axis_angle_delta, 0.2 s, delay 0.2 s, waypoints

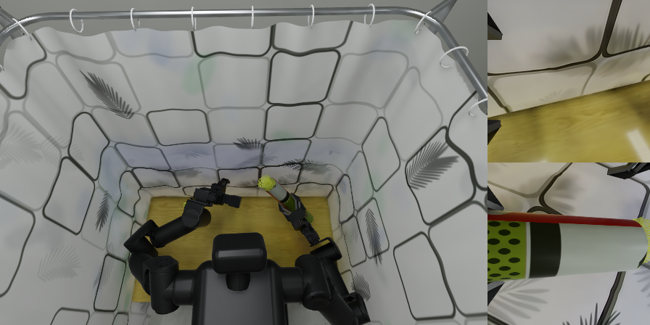R 419 -224 216, 88 48 6, 39 -78 49, 66. L 448 64 257, 50 -30 -81, -79 23 -57, 80. Camera -120 -19 1436, 52 0 -85, -2 -100 -1

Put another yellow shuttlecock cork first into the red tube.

right rotation: -0.77 -0.34 -0.54 0.1; gripper: 2.4
left position: 0.2 3.9 -3.1; rotation: -0.26 0.57 0.78 10.8
